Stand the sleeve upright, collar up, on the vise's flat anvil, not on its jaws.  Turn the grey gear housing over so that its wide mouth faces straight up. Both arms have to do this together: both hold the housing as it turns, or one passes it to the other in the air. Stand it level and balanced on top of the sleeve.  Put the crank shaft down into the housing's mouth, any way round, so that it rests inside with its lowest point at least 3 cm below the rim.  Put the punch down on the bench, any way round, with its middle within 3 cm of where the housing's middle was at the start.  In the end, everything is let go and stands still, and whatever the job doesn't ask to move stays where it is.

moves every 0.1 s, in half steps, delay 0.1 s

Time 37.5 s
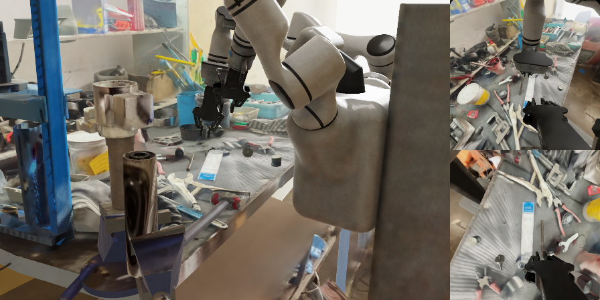C517 R487588576482598501402482503017e552520582 L501562535481581556598516510022e492476442

R529492540e524510523 L521520530499508503500
R538492547 L521528537499508503500
R549490562 L529536545498510501500
R530492537 L519524527498506501500
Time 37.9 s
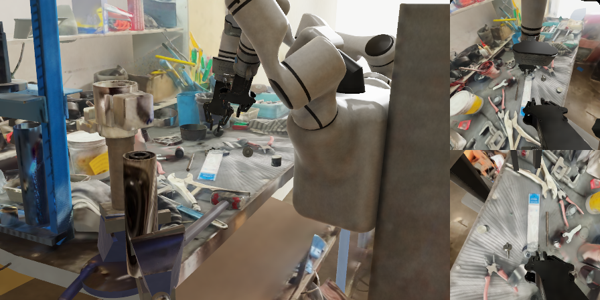C517 R494586585482598501402482503017e558521587 L505567542483581557598517505022e493477452

R530492537 L518522529498506501500
R536490546 L520526539499508503500
R549488562 L528534547499510503500
R530492537 L519524527498506501500
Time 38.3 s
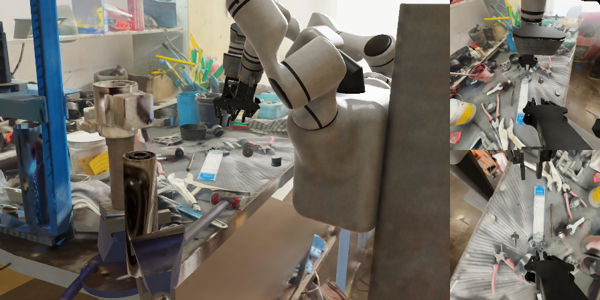C517 R501585594482598501402482503017e565520591 L509572549485581557598518501022e494479462

R530492537 L519524527498506501500
R536488546 L520528539499508503500
R548488560 L528536547497510503500
R530492537 L519524527498506501500
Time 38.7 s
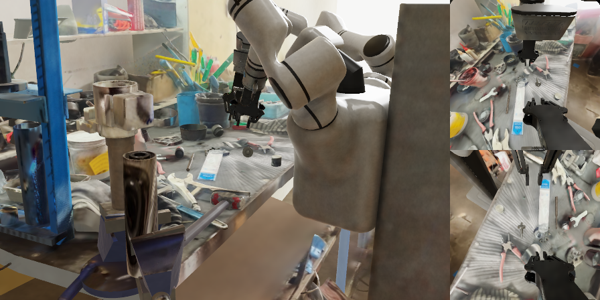C517 R508583602482598501402482503017e571519594 L513577556487581556598519496022e496482470

R530492537 L517526526498504501500
R536490548 L515532537499506503500e519518542
R548488560 L522540543498508501500
R530492537 L517524527
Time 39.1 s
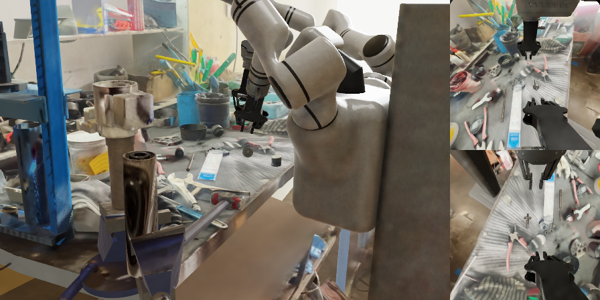C517 R515581611482598501402482503017e576518595 L516583563488582556598520492022e498486478

R521494526 L508530520
R519494525 L499538524
R522494528 L500540522
R517494521 L503532518498502501500
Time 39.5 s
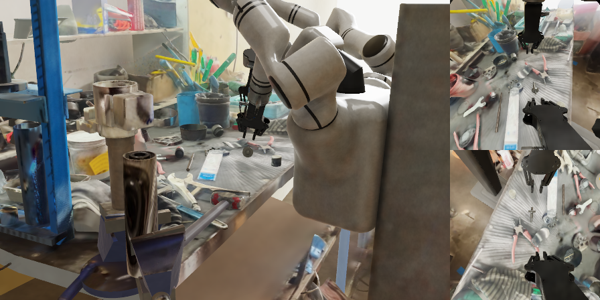C517 R519580616482598501402482503017e579517596 L516589567489582556598519491022e500490483

R512496514 L503522512
R505498507 L500518511
L497518510
L499516507
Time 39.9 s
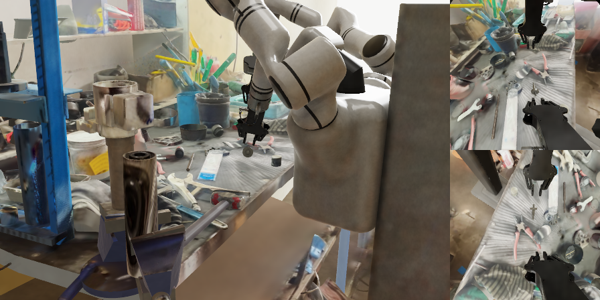C517 R521580618482598501402482504017e579517596 L516593570489582556598520491022e500493487

L499514507
L499514507
L499514507
L500512506
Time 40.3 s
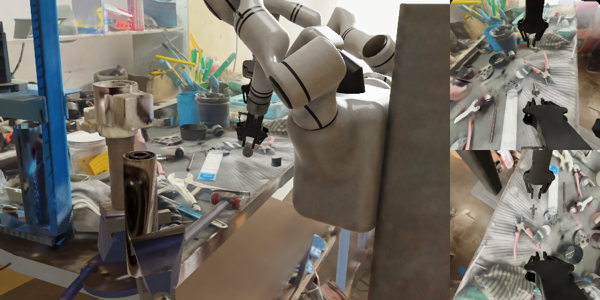C517 R521580618482598501402482504017e579517596 L516596571489582556598520490022e500495488

L500506504
hold
hold
hold
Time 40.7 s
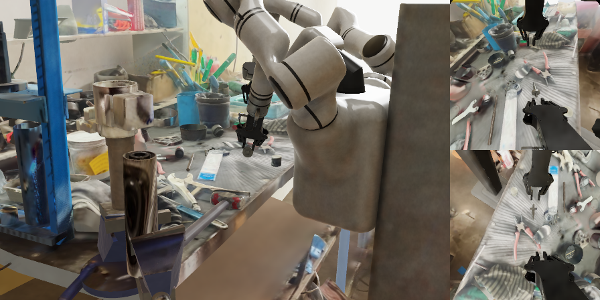C517 R521580618482598501402482504017e579517596 L516596571489582556598520490022e501496490

L500504504492498501500
L501508508484496502500
L505510513481494501500
L505516513477492501500
L502528516485494500500
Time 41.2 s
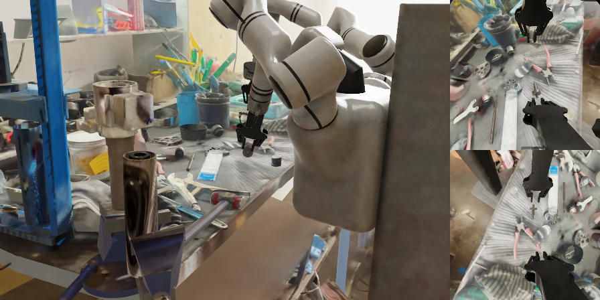C517 R521580618482598501402482504017e579517596 L516598573486589543597521490022e504500493

L501538519493496499500
L499532507
L499520503
L500508500500500500477
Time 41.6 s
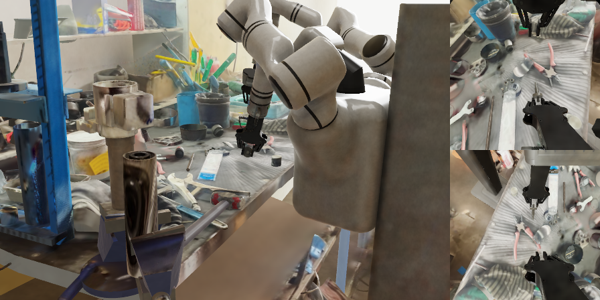C517 R521580618482598501402482504017e579517596 L516604576485590540598520491022e507506497

L500502500500500500477
L502500499500500500488
L502500499500500500493
L502500499500500500493
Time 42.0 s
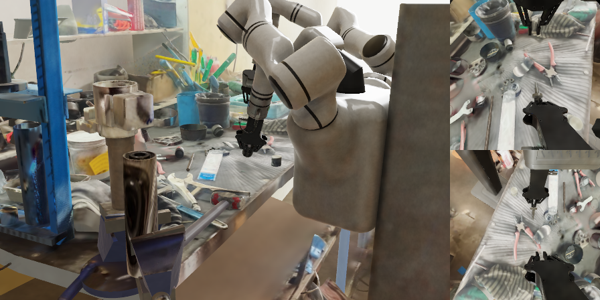C517 R521580618482598501402482504017e579517596 L516604576485590541598520492008e507505497

L502500499500500500493
L500466500
L500430500
L493398492499502503493
L480390478495502504493
L465404451486500508493
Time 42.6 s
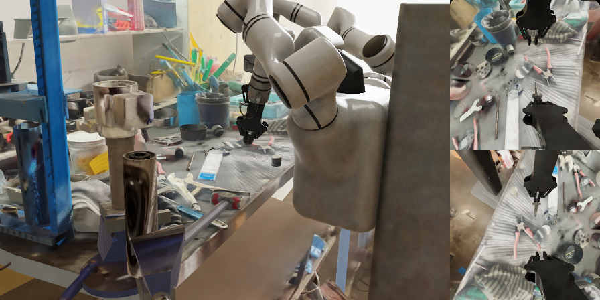C517 R521580618482598501402482504017e579517596 L515588572485592537597521488008e506499494

L456418434480502510493
L453428422478504509493
L453430422478502509493
L453432420477502512493
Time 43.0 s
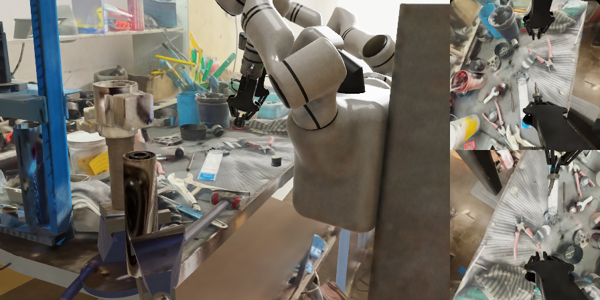C517 R521580618482598501402482504017e579517596 L506574557479595522595525481008e506491488

L456432418477504512493
L456432418478504511493
L455432419478504511493
L456434418476504510493
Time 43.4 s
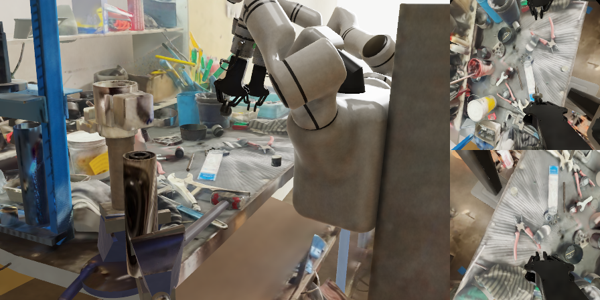C517 R521580618482598501402482504017e580517596 L497562539472596506591529471008e506485484

L456436417476504510493
L459438415477504512493e514472475
L459436413477504512493e515470472
L470444426480502510493
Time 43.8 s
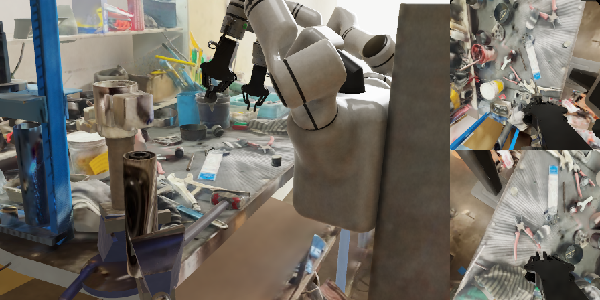C517 R521580618482598501402482504017e580517596 L488549521464593489588529462008e508481480

L475454437484502509493
L476460441486504508493
L483474464491500506493
L484476461490500506493
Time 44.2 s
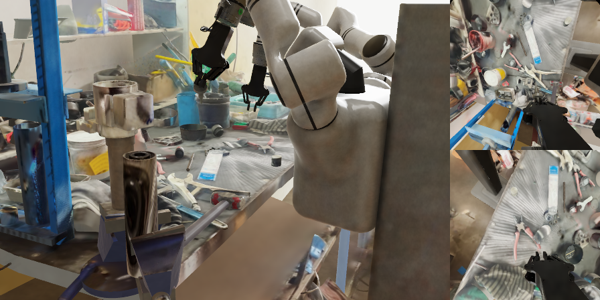C517 R521580618482598501402482504017e580517596 L484542510460589481586530458008e509477476

L480470450486504508493e517478478
L475462437484504509493e519474471
L488474466493502505493
L490476463491502504493
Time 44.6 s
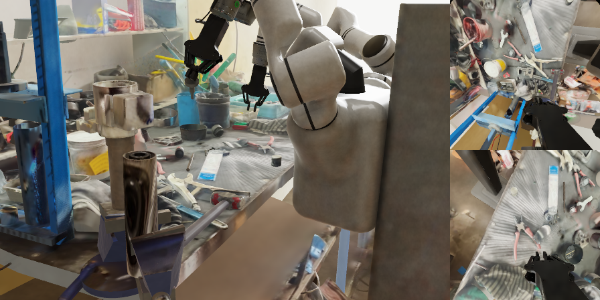C517 R521580618482598501402482504017e580517596 L480537500455585474583529453008e511474472

L484470448485504506493
L478462435484502509493e518478469
L486476460491502506493e523482476
L491476463491504506493
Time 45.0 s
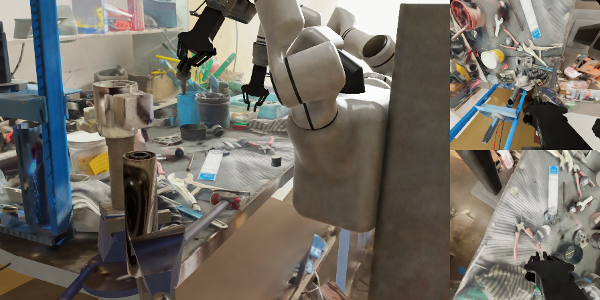C517 R521580618482598501402482504017e580517596 L476531490451581466581528449008e512472468

L485472448486504508493
L480464435482502509493
L488478460491502504493e521486477
L488478460491502506493e526484472
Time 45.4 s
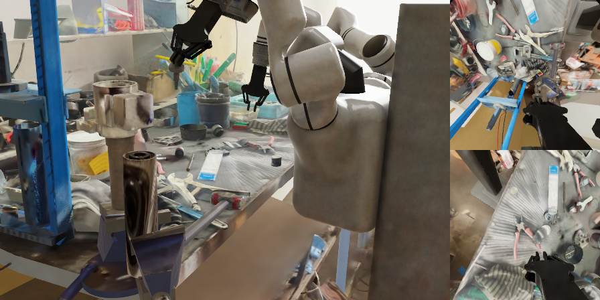C517 R521580618482598501402482504017e580517596 L473526480448575459579525444008e514469462

L487470451488506507493
L483466436484504509493
L487478458490500506493
L488478460490502506493e524488475
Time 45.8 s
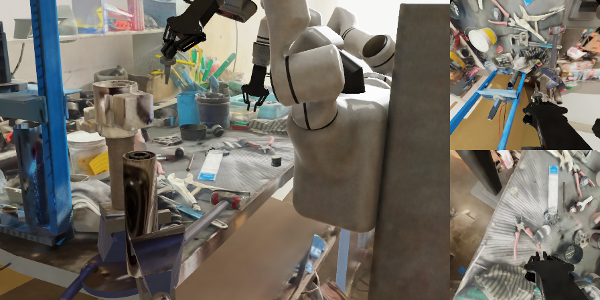C517 R521580618482598501402482504017e580517596 L471521470443568454576523440008e517467457

L485472446486504508493e532486466
L484466439484506509493
L490478463491504506493
L490478459491502506493
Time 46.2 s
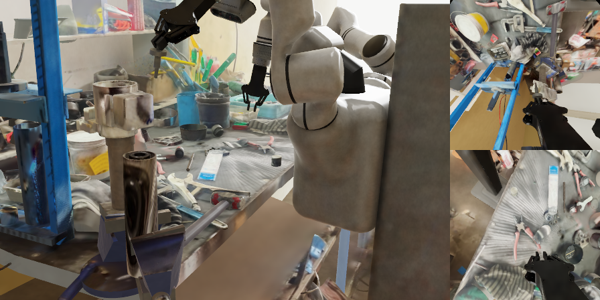C517 R521580618482598501402482504017e580517596 L468516460439561450574520436008e521465451

L487474451487502505493e524494469
L485474448487502505493e528494467
L491480467492504507493
L493486477495504504493
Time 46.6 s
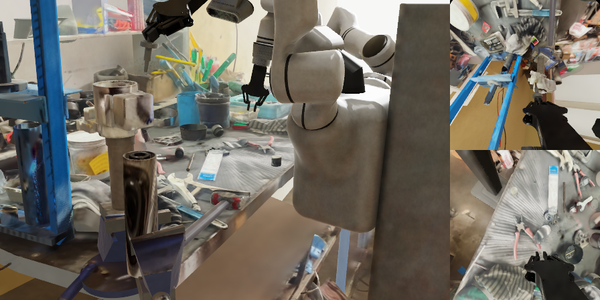C517 R521580618482598501402482504017e580517596 L465512451436554446572517433008e523464446

L494488479495502504493
L494488479495500504493e523498488
L494490481e529498491
L496490491497504503493
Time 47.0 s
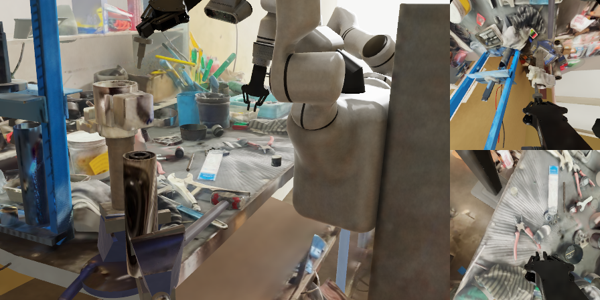C517 R521580618482598501402482504017e580517596 L464510447435552444572516432008e525464443

L496492491
L495492487496502501493
L497490486497500503493e521500494
L497492486497500503493e526500496
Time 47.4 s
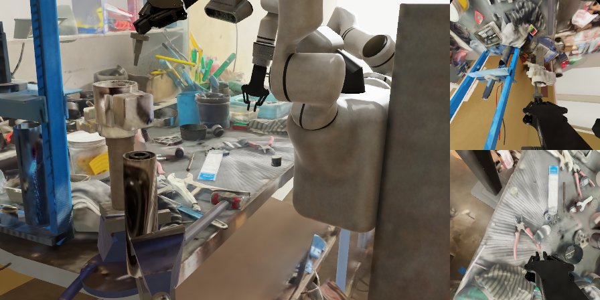C517 R521580618482598501402482504017e580517596 L463509444434550443571515431008e527464441

L499494498
hold
hold
hold
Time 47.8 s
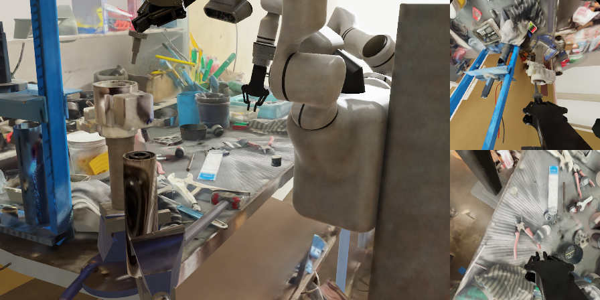C517 R521580618482598501402482504017e580517596 L463508444433549444570515430008e529464439

hold
L485504478
L469510456
L462516444
L461520445
L472536464e489506468
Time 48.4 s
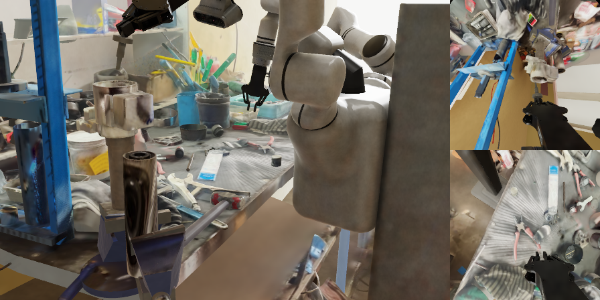C517 R521580618482598501402482504017e580517596 L456510434433548443570515430008e526464433

L486552482e498502490
L497550497
L499544498
L499536498
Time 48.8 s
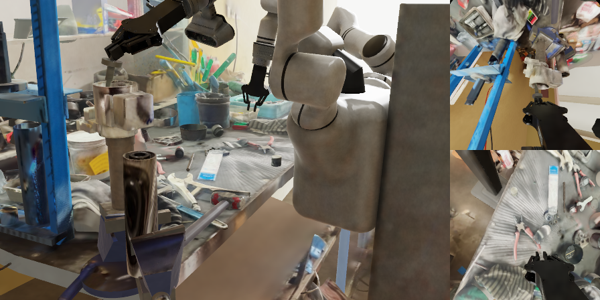C517 R521580618482598501402482504017e580517596 L455520431433549444570516431008e525465431

L500530500
L500516500
L502504499
L500500500500500500517
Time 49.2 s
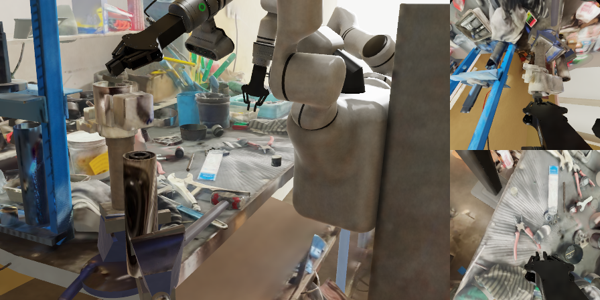C517 R521580618482598501402482504017e580517596 L455524431433549444570515430008e524465432

L500500500500500500517
L500500500500500500514
hold
hold
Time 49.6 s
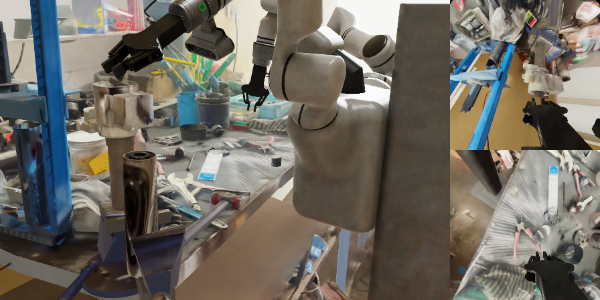C517 R521580618482598501402482504017e580517596 L455524431433549444570515430023e524465432

hold
hold
L516482513
L532464526
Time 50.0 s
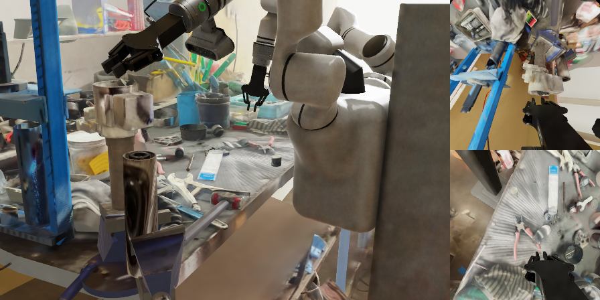C517 R521580618482598501402482504017e580517596 L456523432434549443570515430023e526464433

L542446541
L547438548
L541446542
L531458533
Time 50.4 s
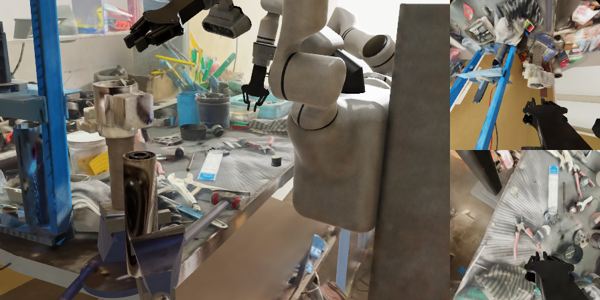C517 R521580618482598501402482504017e580517596 L464512440433549443570515430023e531464437

L516478517
L506492509e514500509
Le512500504
hold
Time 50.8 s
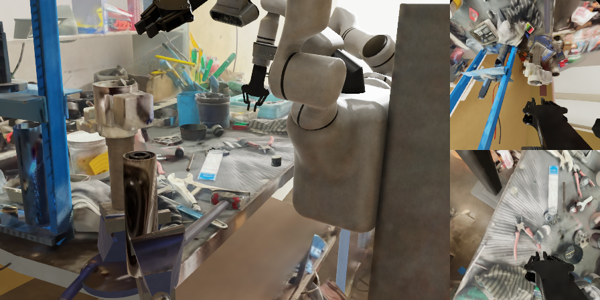C517 R521580618482598501402482504017e580517596 L466509442433548443570515430023e534464439

hold
hold
hold
hold
